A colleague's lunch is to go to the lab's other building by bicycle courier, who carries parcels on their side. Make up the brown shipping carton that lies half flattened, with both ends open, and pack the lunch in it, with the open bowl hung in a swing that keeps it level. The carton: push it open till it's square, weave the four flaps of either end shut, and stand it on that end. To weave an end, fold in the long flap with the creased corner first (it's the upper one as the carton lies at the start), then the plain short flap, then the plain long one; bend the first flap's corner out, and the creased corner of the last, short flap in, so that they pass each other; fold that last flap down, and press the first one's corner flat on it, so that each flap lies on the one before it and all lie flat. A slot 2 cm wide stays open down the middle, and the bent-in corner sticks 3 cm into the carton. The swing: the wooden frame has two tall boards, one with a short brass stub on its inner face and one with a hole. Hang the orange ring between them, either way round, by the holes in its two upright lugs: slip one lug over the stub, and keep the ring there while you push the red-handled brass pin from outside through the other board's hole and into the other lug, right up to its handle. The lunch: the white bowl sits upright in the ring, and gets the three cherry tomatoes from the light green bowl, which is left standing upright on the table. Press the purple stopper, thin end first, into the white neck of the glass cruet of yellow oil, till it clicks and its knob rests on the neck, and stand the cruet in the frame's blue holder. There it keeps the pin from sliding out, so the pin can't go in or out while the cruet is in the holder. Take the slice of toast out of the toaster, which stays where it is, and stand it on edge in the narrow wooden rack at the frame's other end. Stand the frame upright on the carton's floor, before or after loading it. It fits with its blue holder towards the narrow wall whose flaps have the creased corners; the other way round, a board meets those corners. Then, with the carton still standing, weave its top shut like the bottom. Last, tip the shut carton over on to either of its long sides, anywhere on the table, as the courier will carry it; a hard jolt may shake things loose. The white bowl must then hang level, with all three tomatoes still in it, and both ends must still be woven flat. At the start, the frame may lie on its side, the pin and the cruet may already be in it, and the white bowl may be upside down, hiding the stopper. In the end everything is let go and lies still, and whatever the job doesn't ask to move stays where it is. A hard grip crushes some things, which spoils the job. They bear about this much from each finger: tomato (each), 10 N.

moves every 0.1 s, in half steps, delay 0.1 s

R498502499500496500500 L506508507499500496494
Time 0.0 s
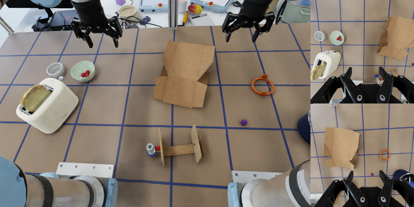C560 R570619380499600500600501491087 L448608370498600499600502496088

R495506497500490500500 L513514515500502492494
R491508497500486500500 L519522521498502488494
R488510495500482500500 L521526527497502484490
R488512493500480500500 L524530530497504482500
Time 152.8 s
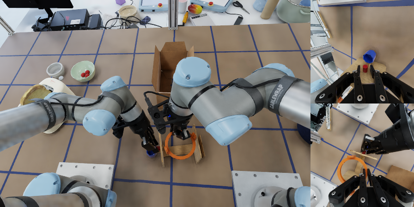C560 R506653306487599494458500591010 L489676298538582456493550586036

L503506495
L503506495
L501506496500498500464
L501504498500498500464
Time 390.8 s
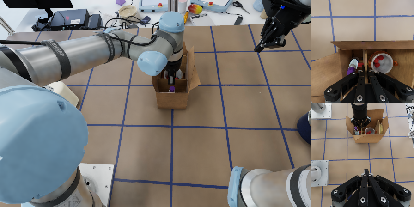C560 R582618367474597502508500600000 L508663369500600503508497600007

L499510498
L499510496
L499510496
L499510496
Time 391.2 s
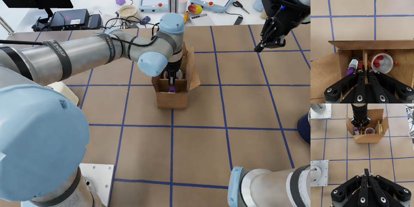C560 R582618367474597502508500600000 L508664369500600503508497600007

L499510498
L499510498
L499510498
L499510498
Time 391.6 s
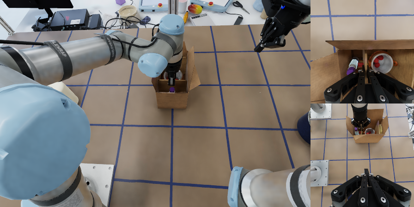C560 R582618367474597502508500600000 L508665369500600503508497600007

L499508496
L499506496
L497504497
L499504498
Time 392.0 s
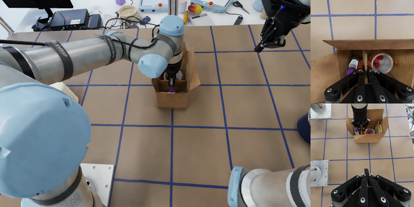C560 R582618367474597502508500600000 L508666369500600503508497600007

L499502498
L499502498498500501514
L499502498498500501513
L499500498498500501513
L500500500500500500513
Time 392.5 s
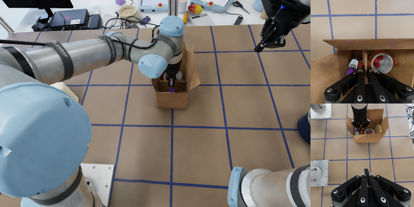C560 R582618367474597502508500600000 L508666369500600502508498600009

L500498500500500500511
hold
hold
hold
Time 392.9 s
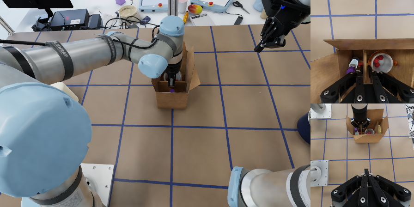C560 R582618367474597502508500600000 L507666369500600502508498600020

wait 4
L500488500
L500476500
L500466500
L500470500
L500466500
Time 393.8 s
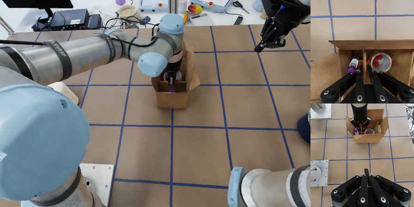C560 R582618367474597502508500600000 L508663369500600502508498600020

L500462500
L500458500
L500454500
L500458500
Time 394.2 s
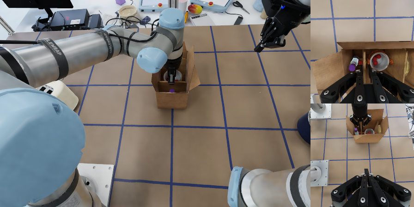C560 R582618367474597502508500600000 L508659369500600502508498600020

L500458500
L500456500
L500454500
L500452500
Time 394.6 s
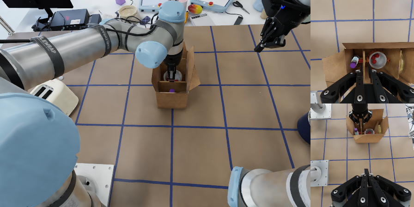C560 R582618367474597502508500600000 L508653369500600502508498600020

L500452500
L500452500
L499452498
L499456498
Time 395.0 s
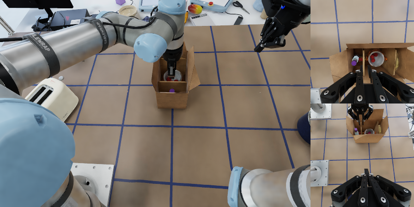C560 R582618367474597502508500600000 L508648369500600502508498600020

L499456498
L500456500
L500454500
L500452500
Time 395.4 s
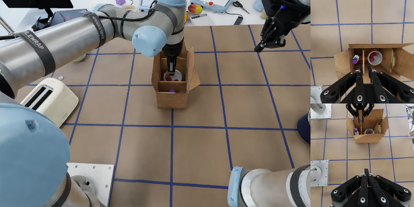C560 R582618367474597502508500600000 L507642369500600502508498600020

L500452500
L500452500
L500450500
L500456500
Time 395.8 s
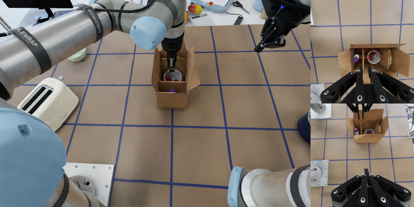C560 R582618367474597502508500600000 L507636369500600502508498600020

L500468500
L499480498
L499490498
L499496498
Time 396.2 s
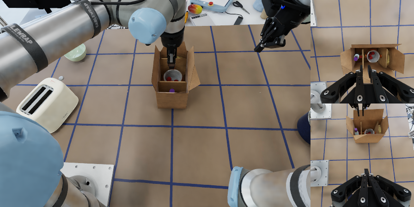C560 R582618367474597502508500600000 L507633369500600502508498600020

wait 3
L490498503500506500500
L479494508498514499500
L468492512497520497500
L460492514495524497500
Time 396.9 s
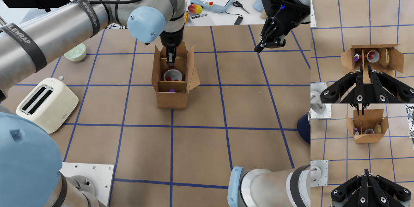C560 R582618367474597502508500600000 L506632369500600502512498599020

L458492513495526497500
L456494513495526497509
L456492513495526497509
L454492514494528495509
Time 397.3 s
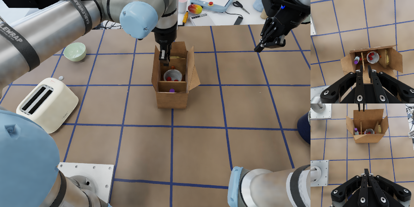C560 R582618367474597502508500600000 L501631371502600500522500597020

L454492514494528495509
L456492513494526495500
R487500498 L460494512495524497500
R476502497 L464494511495522497500
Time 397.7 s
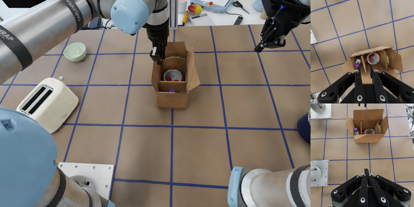C560 R582618367474597502508500600000 L496629373503600498533501594029

R465504496 L466494510495520497500
R457506494 L467494510497518497500
R452506493 L469494509497518497500
R450506494 L470494511497518497500
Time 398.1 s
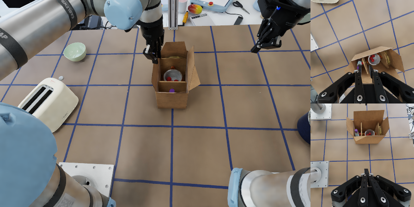C560 R578618367474597502508500600000 L492629374504600496541502591029

R450506494 L472494511497518497500
R455506495 L474494510498516499500
R455506495 L474494510498516499508
R455506495 L473494508498516499508
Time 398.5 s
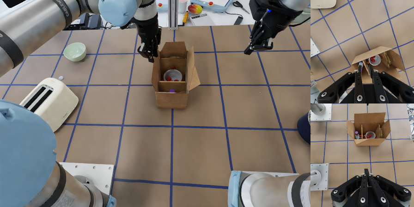C560 R572619366474597502508500600000 L489628375505600494548503588029

R452506493 L471494509498516499508
R450506494 L471494509497516497508
R450506494 L469494509497518497500
R450506494 L470494511497518497500
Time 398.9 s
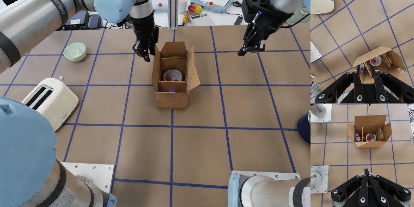C560 R566620365474597502508500600000 L485627376505600493553504584037

R450506494 L470494511495518497500
R454504493 L474494510497516497500
R452504493 L474494510496516499500
R452506493 L474496510498516499500
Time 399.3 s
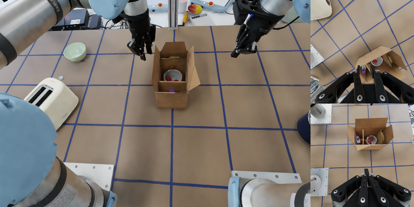C560 R561621365474597502508500600000 L482626377506599491560504580037

R452506493 L472496511496516499500
R450506494 L471496509497516497500
R450508494 L469496509495518497500
R450508494 L469496509497518497500
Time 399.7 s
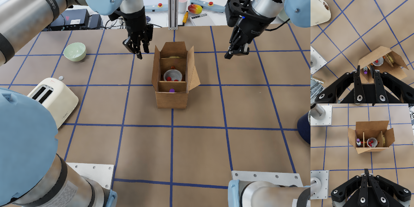C560 R555621364474597502508500600000 L479625378506599489565505576037

R450508494 L470496511497518497500
R455508495 L472498511497516497500
R455508495 L474498510497516497508
R455508495 L474498510496516499508
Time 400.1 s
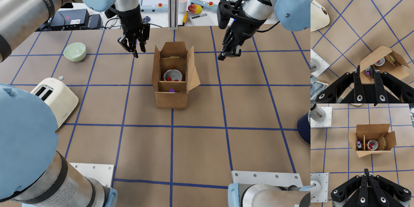C560 R549622363474597502508500600000 L475625379506599488570505571037

R453508495 L472496511496516499508
R452508493 L472496511496516499508
R450508494 L470496511496518499505
R450508494 L469496509497518497500
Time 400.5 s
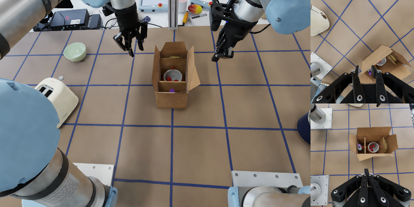C560 R544622363474597502508500600000 L472624380506599486575505566045

R450508494 L469496509497518497500
R455508495 L471496509497516497500
R455508495 L472496511497516497500
R455508495 L472496511497516497500
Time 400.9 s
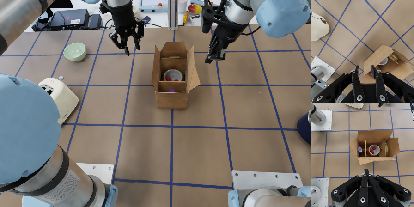C560 R538623362474597502508500600000 L469623381506599484580505560045

R453508495 L472496511498516499500
R452508493 L472496511496516499500
R450508494 L470498511496518499500
R451506496 L470498511496518499500
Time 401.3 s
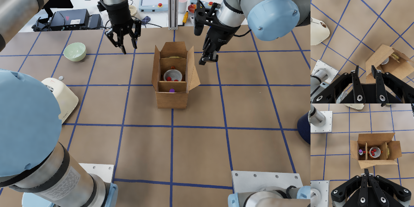C560 R532624361474597502508500600000 L466622382505598482584505555045

R451506496 L470498511495518497500
R455506497 L471498509497516497500
R455506495 L471496509497516497509
R453506495 L471496509497516497509
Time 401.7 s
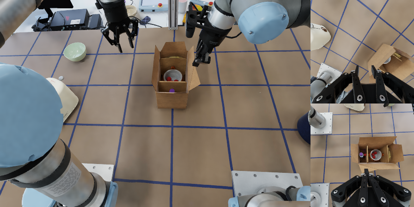C560 R527625361474597502508500600000 L462622383505598481587505548045

R453506495 L470496511498516499509
R451506496 L470496511498518499509
R451506496 L470496511496518499500
R451506496 L470496511496518499500
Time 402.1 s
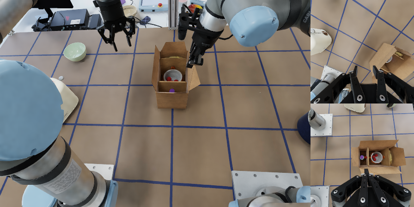C560 R521626360474597502508500600000 L459621384504598479591505542054

R451506496 L469496509495518497500
R453506497 L471496509497516497500
R466504498 L466496510497518497500
R477502499 L462496513495520497500
